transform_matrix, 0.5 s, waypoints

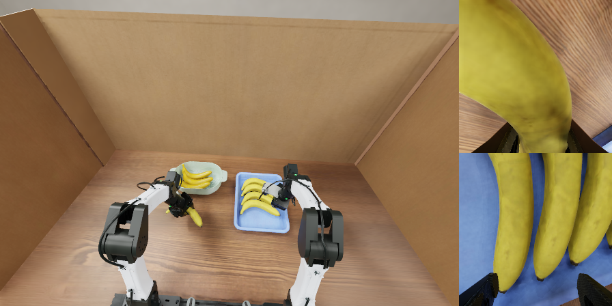R 422 -230 88, 21 17 -96, 93 -34 14, 58. L 360 177 57, 11 -39 -91, 73 -59 34, 32. Camera -49 -19 901, 69 3 -72, 6 -100 2
right matrix: 0.298 0.931 0.212 0.422 0.926 -0.336 0.175 -0.230 0.234 0.144 -0.962 0.088; gripper: 0.058
left matrix: 0.677 0.728 0.110 0.360 0.703 -0.595 -0.389 0.177 -0.218 0.340 -0.915 0.057; gripper: 0.032

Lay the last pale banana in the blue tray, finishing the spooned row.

right matrix: 0.284 0.926 0.248 0.420 0.929 -0.330 0.168 -0.259 0.238 0.182 -0.954 0.123
left matrix: 0.613 0.770 0.179 0.365 0.768 -0.528 -0.362 0.105 -0.184 0.359 -0.915 0.079; gripper: 0.000
